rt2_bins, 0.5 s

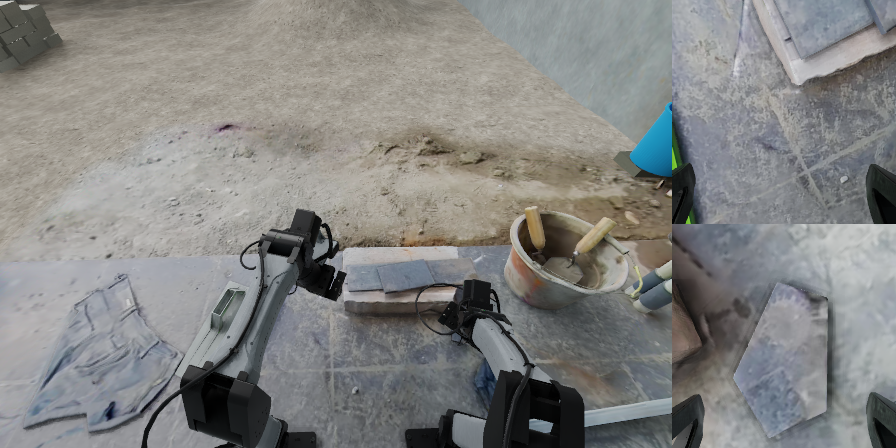R 259 -313 50, 29 -28 -92, -70 -72 0, 91. L 312 87 227, 21 -23 -95, -43 -89 12, 98. Camera -46 44 868, 66 0 -75, -2 -100 -2

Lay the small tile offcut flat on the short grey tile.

0 128 128 128 128 128 128 20 116 151 135 133 127 156 0
